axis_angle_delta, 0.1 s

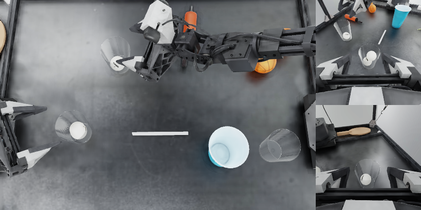R 186 74 139, 30 83 -48, 94 -33 1, 79. L -4 245 130, 39 -82 -42, -90 -43 0, 79. Camera -156 -1 809, 28 1 -96, -1 -100 -1

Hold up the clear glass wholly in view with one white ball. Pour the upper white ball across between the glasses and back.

right position: -0.4 -0.7 0.9; rotation: -0.64 0.76 0.13 0.7; gripper: 8.1
left position: -0.8 0.2 1.3; rotation: -0.31 0.94 -0.16 0.9; gripper: 8.1
